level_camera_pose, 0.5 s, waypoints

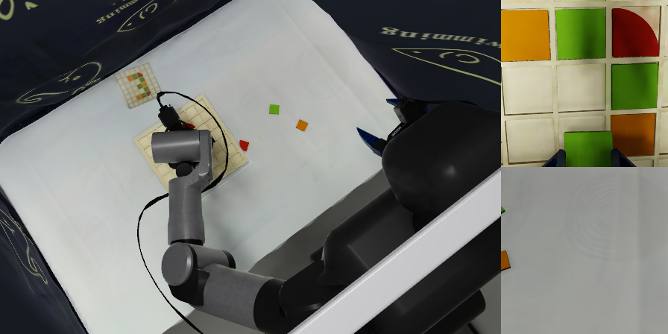R 307 1289 421, -58 58 57, 72 4 70, 102. L -145 1386 362, -3 97 23, 81 -11 57, 24. Camera 1415, 0 97 23, 100 0 0
R577822355442558557572504570102 L464847340497597523581489557024

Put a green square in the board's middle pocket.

L463849341497597523581489557021
